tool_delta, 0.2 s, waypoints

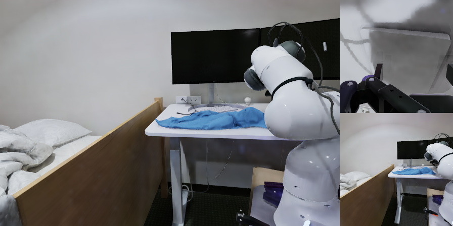R 786 269 1125, 49 87 9, -47 17 87, 88. Camera 300, -1 24 97, 100 5 0

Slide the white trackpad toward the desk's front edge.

R503511495497500502500
